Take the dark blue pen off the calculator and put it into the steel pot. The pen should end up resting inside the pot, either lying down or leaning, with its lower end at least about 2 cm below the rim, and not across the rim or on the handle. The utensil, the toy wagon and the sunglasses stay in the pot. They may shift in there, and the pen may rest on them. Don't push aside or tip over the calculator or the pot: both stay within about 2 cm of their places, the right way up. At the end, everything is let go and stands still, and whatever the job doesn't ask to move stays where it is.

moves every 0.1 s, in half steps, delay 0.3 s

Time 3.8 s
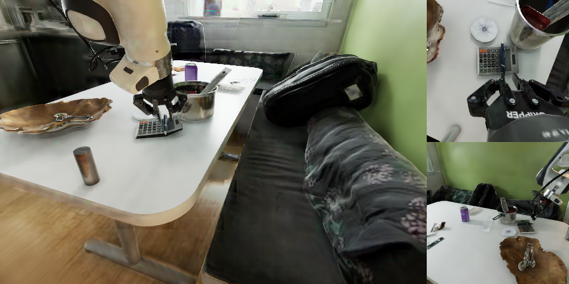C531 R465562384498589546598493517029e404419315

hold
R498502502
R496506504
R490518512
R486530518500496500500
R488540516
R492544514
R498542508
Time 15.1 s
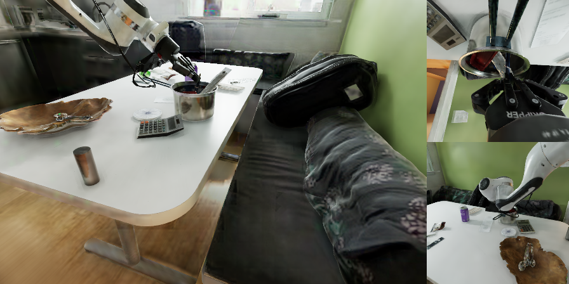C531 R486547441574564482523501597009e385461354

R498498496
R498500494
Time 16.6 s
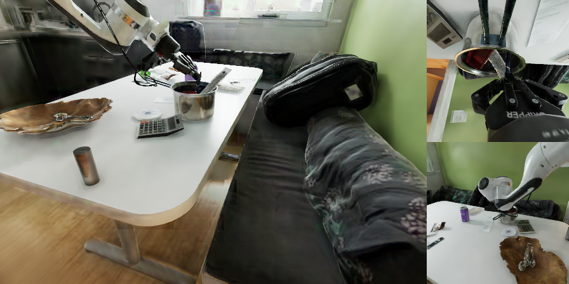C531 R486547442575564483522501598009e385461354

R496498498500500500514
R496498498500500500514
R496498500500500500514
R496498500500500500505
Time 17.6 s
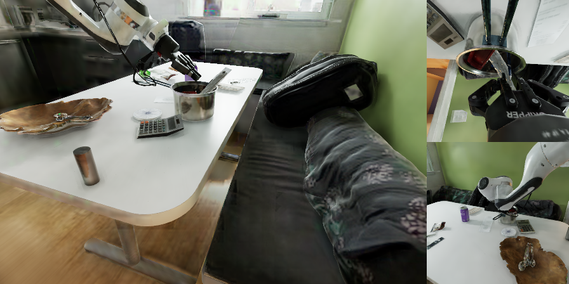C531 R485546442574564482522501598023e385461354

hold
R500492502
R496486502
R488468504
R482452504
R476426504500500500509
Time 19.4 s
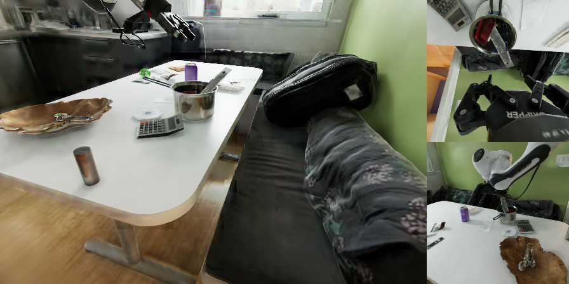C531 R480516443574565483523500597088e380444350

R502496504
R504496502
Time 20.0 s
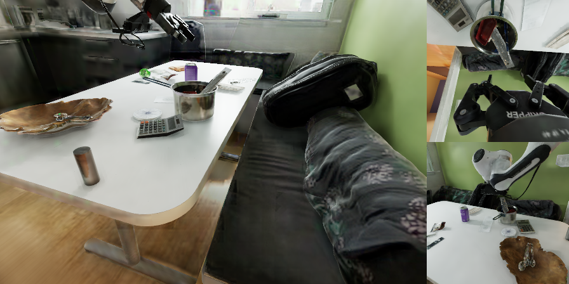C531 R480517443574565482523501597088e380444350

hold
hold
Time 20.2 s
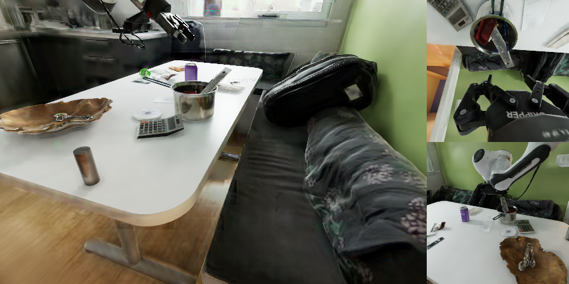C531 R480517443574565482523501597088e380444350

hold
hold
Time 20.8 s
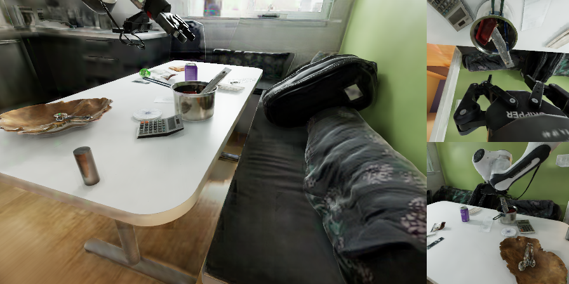C531 R480517443574565482523501597088e380444350

hold
hold
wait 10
done
